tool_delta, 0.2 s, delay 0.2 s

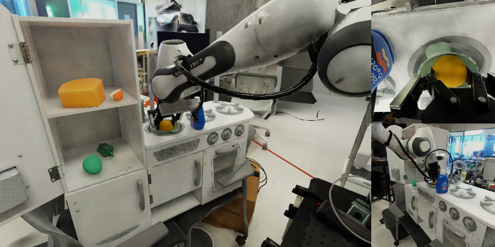R -83 343 749, -13 95 29, -89 2 -45, 61. Camera 606, 0 40 92, 100 0 0

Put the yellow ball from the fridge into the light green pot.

R495497508499501501460
